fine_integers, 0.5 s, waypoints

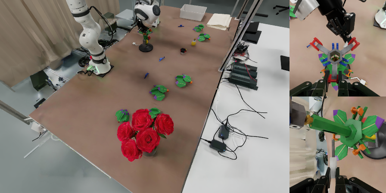R 177 -118 250, -65 34 -68, 70 -9 -71, 14. L 165 21 353, 19 -46 -86, -92 -39 1, 19. Camera 859 -1159 866, -32 51 -80, 86 50 -3
17667,-11842,24978,-18468,-14585,4152,1369,16468,2074,35335,23160,-15379,6191,1915

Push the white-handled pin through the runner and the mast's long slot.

17585,-12030,25071,-18452,-14624,4135,0,16491,2067,33871,22994,-15369,6452,48
